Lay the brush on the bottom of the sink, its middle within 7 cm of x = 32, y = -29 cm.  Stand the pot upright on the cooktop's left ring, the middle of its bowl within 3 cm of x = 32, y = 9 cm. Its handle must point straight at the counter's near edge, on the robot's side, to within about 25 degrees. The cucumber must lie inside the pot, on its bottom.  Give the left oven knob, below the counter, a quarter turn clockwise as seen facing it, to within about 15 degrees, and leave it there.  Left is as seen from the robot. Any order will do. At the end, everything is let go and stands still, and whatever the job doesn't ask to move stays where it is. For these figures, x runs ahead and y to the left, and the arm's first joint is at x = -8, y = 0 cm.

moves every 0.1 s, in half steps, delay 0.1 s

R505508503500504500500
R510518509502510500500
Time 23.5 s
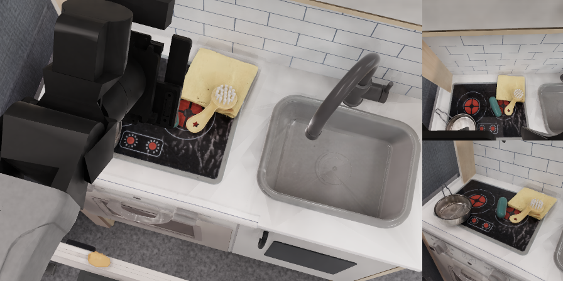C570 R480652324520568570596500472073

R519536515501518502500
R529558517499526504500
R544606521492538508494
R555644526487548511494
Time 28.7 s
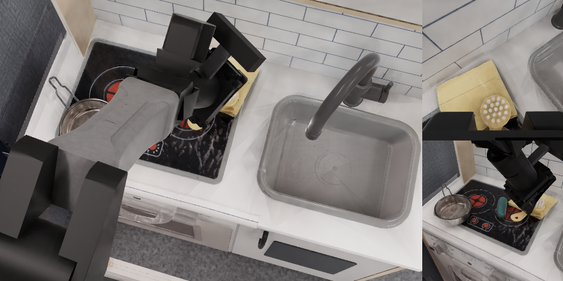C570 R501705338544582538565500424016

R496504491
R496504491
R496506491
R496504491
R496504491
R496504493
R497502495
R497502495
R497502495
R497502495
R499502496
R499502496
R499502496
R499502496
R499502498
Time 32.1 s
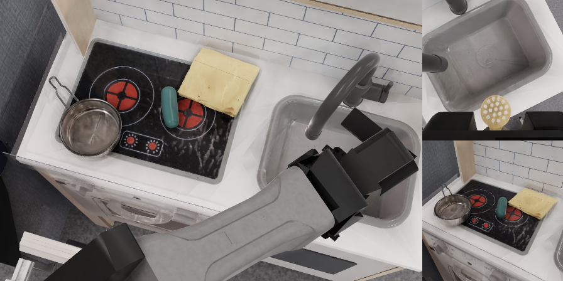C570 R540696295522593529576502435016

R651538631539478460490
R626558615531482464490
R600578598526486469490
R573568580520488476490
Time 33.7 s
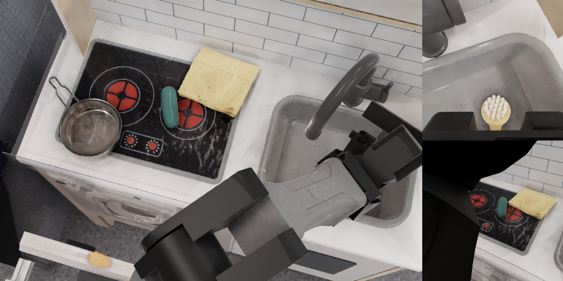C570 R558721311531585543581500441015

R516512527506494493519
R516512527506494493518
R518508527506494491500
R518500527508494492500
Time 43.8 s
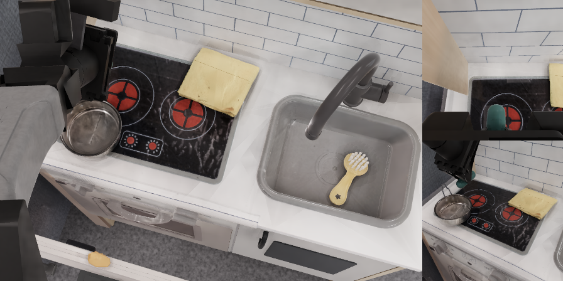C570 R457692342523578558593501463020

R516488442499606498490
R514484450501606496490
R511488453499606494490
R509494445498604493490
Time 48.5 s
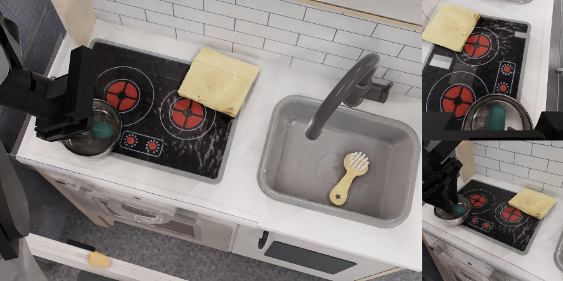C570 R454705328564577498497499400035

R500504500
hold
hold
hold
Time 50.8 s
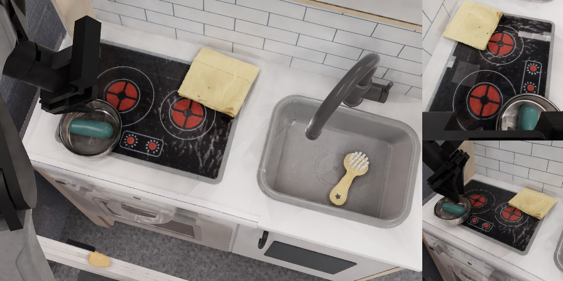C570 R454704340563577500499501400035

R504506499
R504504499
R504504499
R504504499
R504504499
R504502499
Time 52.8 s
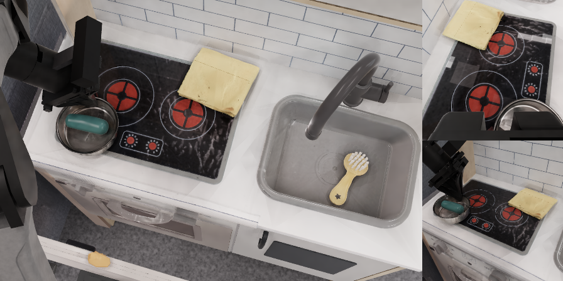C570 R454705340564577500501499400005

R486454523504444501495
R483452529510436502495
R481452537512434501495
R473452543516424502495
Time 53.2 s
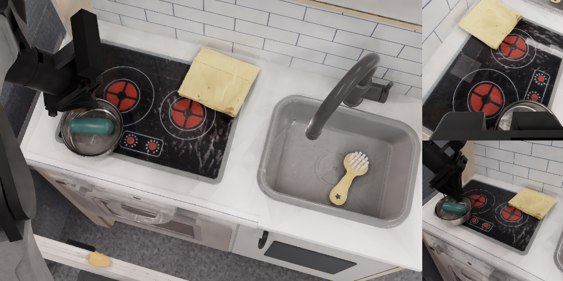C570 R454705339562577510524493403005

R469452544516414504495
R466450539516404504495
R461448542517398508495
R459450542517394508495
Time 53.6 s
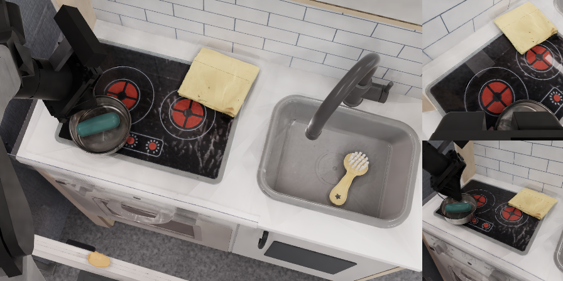C570 R452704339552578534563492423004

R460452540517392508495
R467454535517394508495
R474454529517398508495
R475454525517406508495
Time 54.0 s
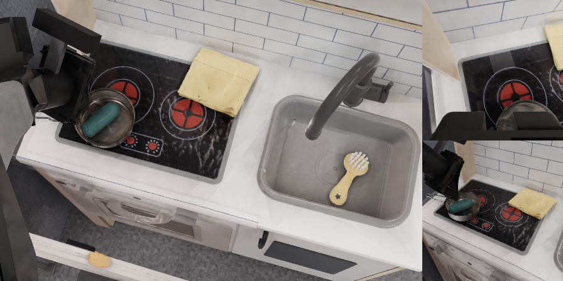C570 R450704339531581550589494455004

R472454522517410506495
R473456516517406506495
R475458508517400508495
R485462503515396508495
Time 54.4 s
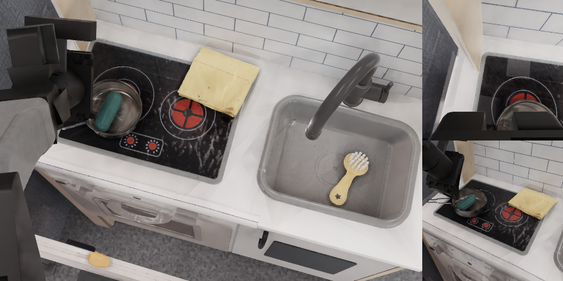C570 R451704339508582557600496493004

R490466500515394508495
R488470497515400508495
R487474495513406507495
R484476496511422507495
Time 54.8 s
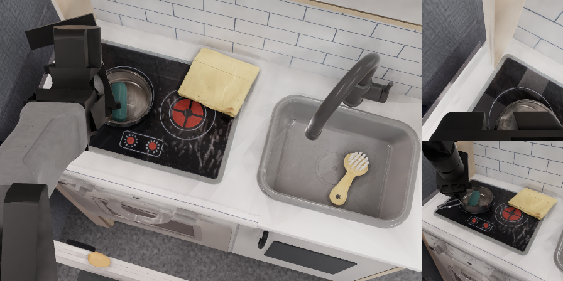C570 R454703338478580555592499539004

R483476502509438506495
R483484504509458506495
R481490504507472506495
R483494502505482505495
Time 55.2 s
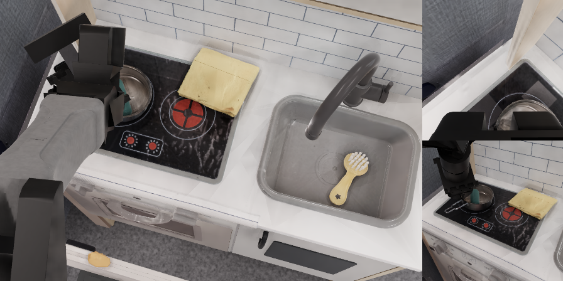C570 R455703338466579551582498557004

R485498503502488507495
R485500503502492507495
R485502503502494507496
R485502503502494509495
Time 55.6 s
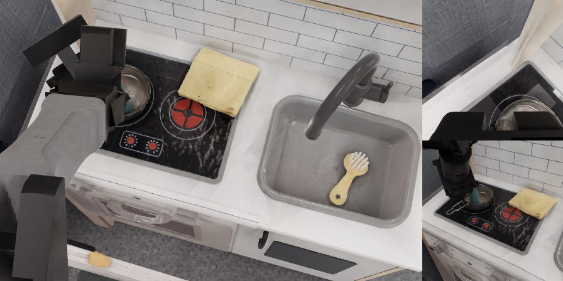C570 R454704338465579550580497560004

R486504499502494509495
R484504496500494508495
R485502494500494508495
R485502494500496508523
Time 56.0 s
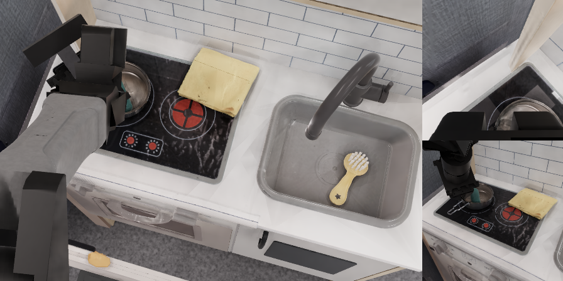C570 R454705339464578551579496561004

R485502494498496508523
R485502492498496508521
R487498495500496508500
R489496495501496506500
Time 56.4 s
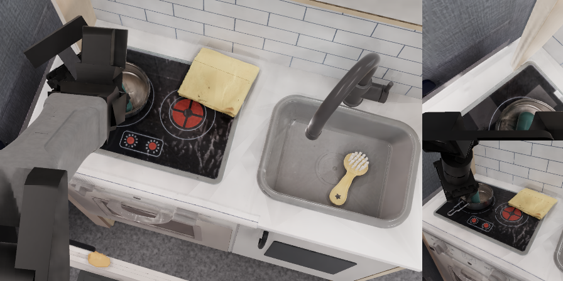C570 R454706338463578550579498561029

R490496498
R496494499
R498496500
R500496500
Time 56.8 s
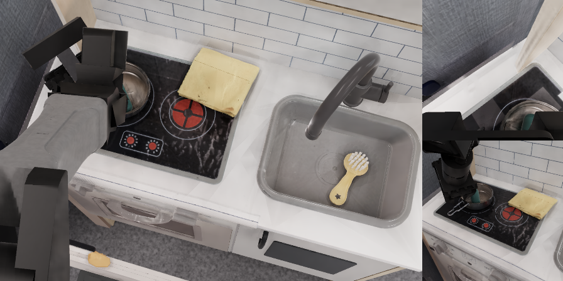C570 R453706338460578549578500563029

R502496500
R501494502
R501494502
R501496502
R501496502
R501496502
R501494502
R504472501500504498500
R509448498500506498500
R506422483503520495500
R503404472508532492500
R500428459509542488500
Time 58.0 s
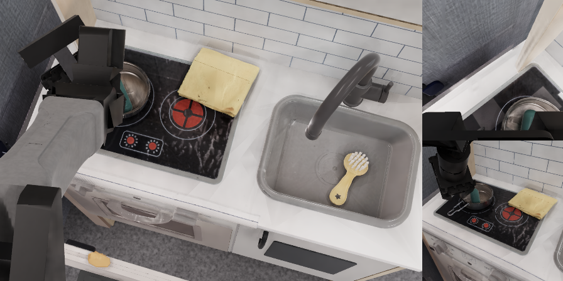C570 R453699336462577552580499560029

R496474441503546486500
R499514436497550487500
R510524449497554487500
R513510448508566483504
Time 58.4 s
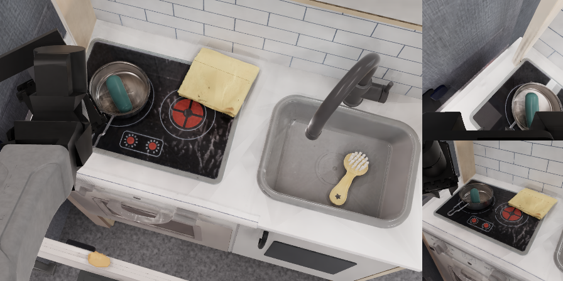C570 R449694325477578558590494544029

R508496442517574481500
R500492434521576480513
R501492436521578480510
R512494451521572482511
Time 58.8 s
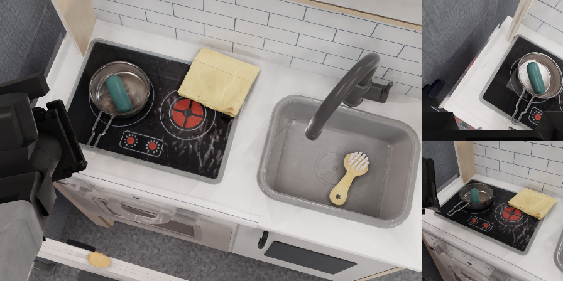C570 R446695314498576565596484522040

R519496455516568485500
R524502459515562487510
R520504460515558487507
R515542464512550482510
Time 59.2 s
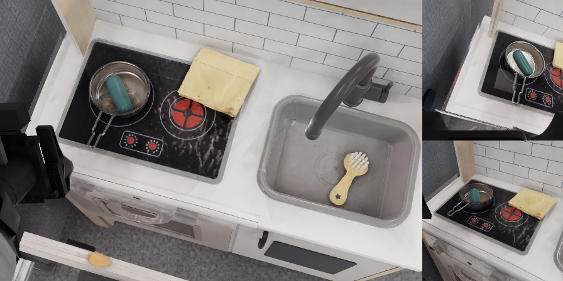C570 R443694308520569569597479493054

R514576468510544478505
R524610479502532474500
R526612494504522476500
R517578514510516484500
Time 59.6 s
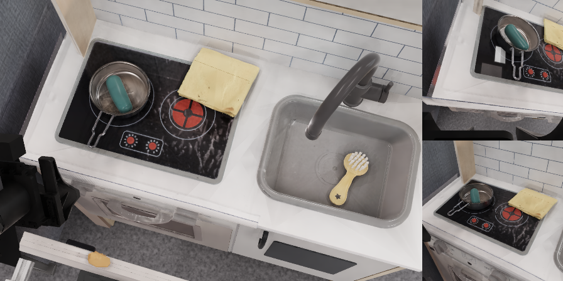C570 R444708302537568563592466482059

R504550528516510492500
R494518532519506498500
R494502525516504500500
R498496518513504499500
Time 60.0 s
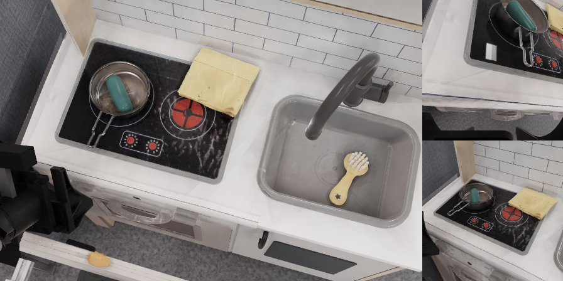C570 R446717302543566562590462479059

R502498511509504498500
R502500509507504496500
R504500507507504496500
R503500505505502497500
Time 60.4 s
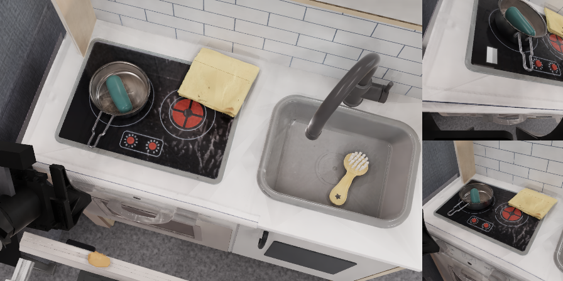C570 R446717304544564564590462476059

hold
hold
hold
hold
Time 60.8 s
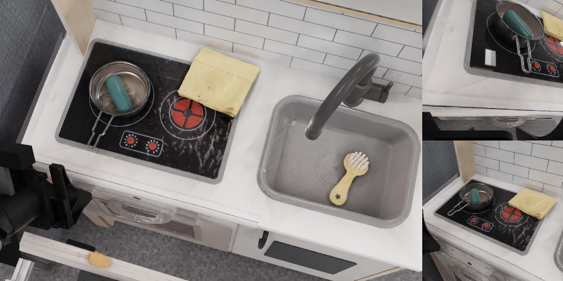C570 R446717305544562565589463475059

R501502496
R501502496
R501502496
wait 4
R501514504501500494500
R503526511503498486500
R504534515505498481500
R503530521509496480500
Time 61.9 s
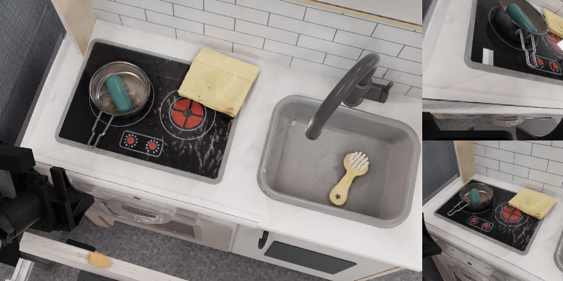C570 R447721304547561564587458476059

R499516531511494478500
R495508536513494479500
R491500539513494479500
R488496542514492483500
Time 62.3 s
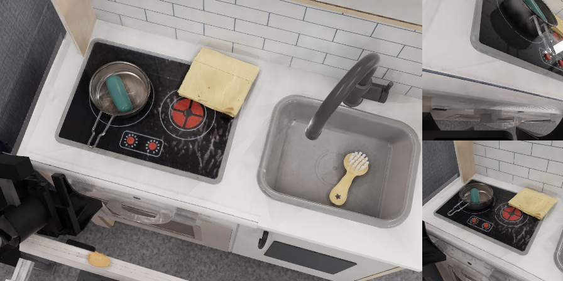C570 R449726303553555565582447478059

R487496536512492486500
R492498525507494487500
R491498518504494491500
R492498515501496494500
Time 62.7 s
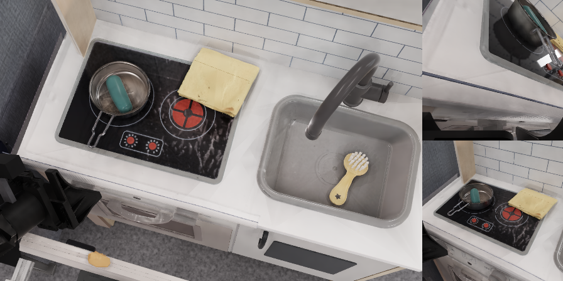C570 R448727307555547569578442477059

R493498511
R494498509
R494498509
R494498509
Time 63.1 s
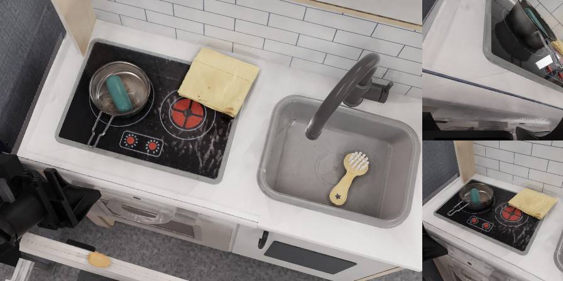C570 R448727307555547569578441478059

R494498509
R494498507
R497498505
hold
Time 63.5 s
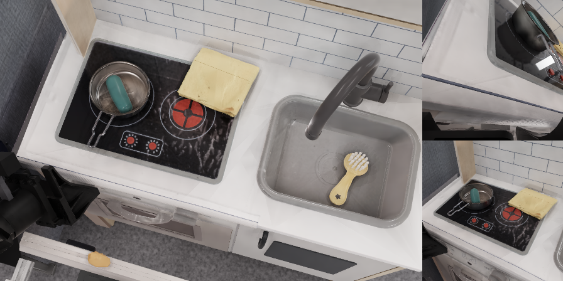C570 R447727308555546570578441479059

hold
hold
R500500500501500502466
R500500500501500502466
R498500501503500505479
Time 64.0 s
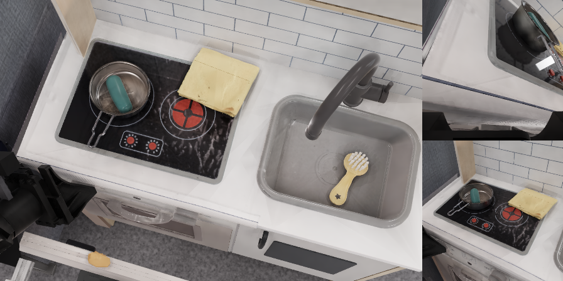C570 R447727309555546570578441479041

R495500503502500507490
R495500503505500514490
R493502504507498522490
R490502506510498533490
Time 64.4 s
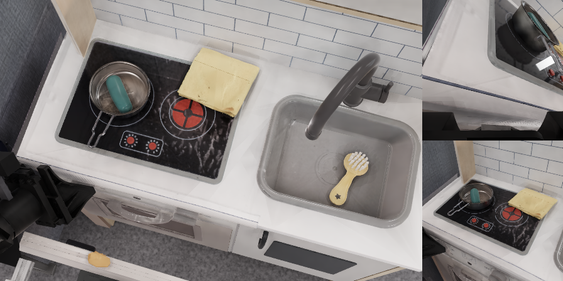C570 R447727309554546570578441478036

R484500506512498544490
R486500505513498557490
R489500503514498563490
R491500502513498557490
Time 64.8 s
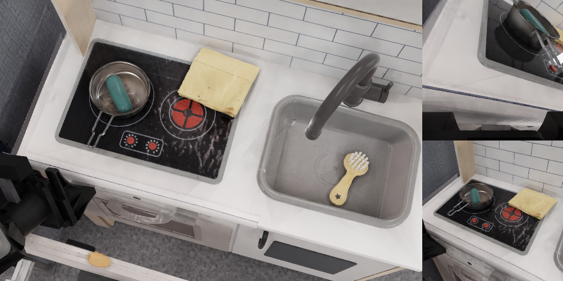C570 R447727309545551573587457476036

R491498502511498546490
R488496505509496537490
R484494508510496535490
R484492508511496546490
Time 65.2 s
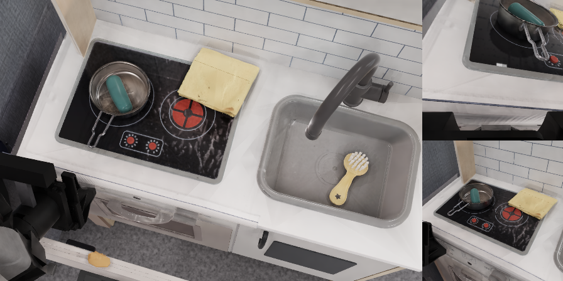C570 R447727309534555577594478474036

R483490510515496557490
R488492507516496561490
R491494504516496560490
R496496501513498546490
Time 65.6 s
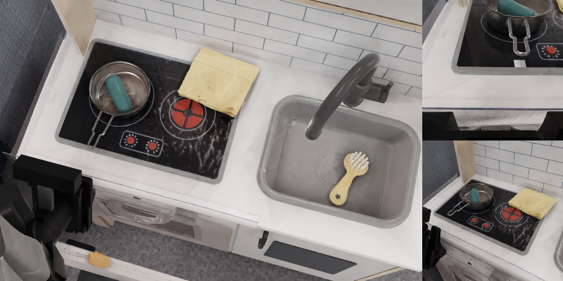C570 R446727309521557580596502474036

R498498500510498535490
R500498498505498522524
R500498498503498513524
R501500496498500508519
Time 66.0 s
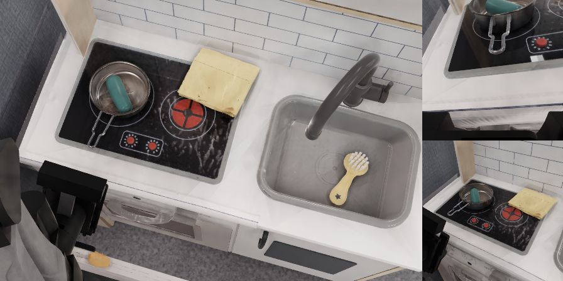C570 R447727309512556582594519473051

R498502493499498506500
R501506486494498499500
R505510481490500491500
R498506481489498479500
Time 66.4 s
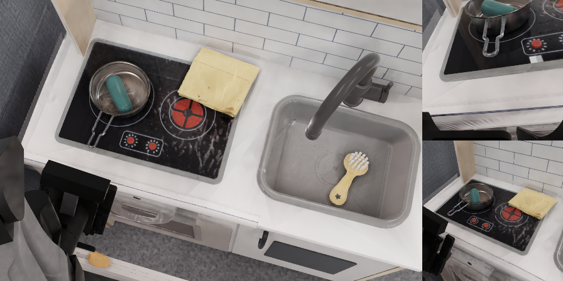C570 R447727309513555582594519472060

R496502481485498468500
R499498487488500466500
R513502487487504468500
R530514476482508465500
